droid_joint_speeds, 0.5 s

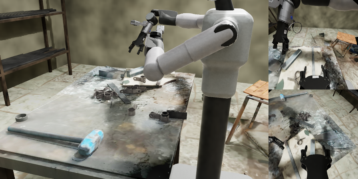R joints 70 65 -65 -62 34 18 75, 525 -355 173, 30 58 -75, 89 -46 0, 70. L joints -59 4 76 -92 -53 50 -10, 336 -273 141, 5 -76 -64, -100 -6 0, 70. Camera 37 1234 565, 27 -89 -37, -96 -29 -1

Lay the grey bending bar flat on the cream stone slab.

[0.00, 0.00, 0.00, 0.00, 0.00, 0.00, 0.00, 0.00, 0.00, 0.00, 0.00, 0.00, 0.00, 0.00, 0.00, 0.00]
